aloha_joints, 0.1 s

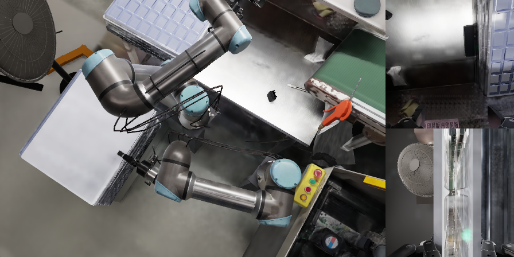R joints 205 -1 84 -261 -107 -91, -360 402 -123, -14 99 -6, 4 -5 -100, 50. L joints 73 -126 111 -104 -81 -16, 382 292 437, 49 1 -87, -1 100 1, 88. Camera -326 -33 1478, 18 15 -97, 64 -77 0
[1.267, -2.190, 1.939, -1.813, -1.414, -0.276, 1.00, 3.586, -0.009, 1.475, -4.554, -1.873, -1.584, 0.57]

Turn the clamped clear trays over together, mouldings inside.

[1.267, -2.190, 1.939, -1.813, -1.414, -0.276, 1.00, 3.586, -0.007, 1.475, -4.547, -1.873, -1.581, 0.72]
